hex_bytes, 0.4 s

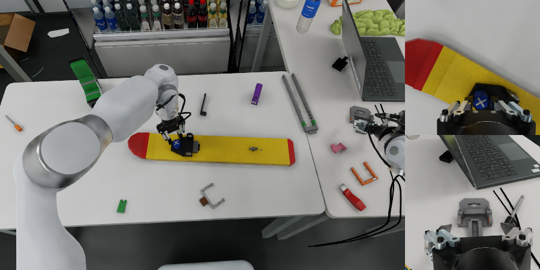R 595 843 494, 18 71 68, 97 0 -26, 90. L -92 856 419, 9 98 -17, 89 0 46, 29. Camera 896, 0 88 47, 100 0 0

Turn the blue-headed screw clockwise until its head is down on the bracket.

8008008008008008000008078027FE7FF8067FA937
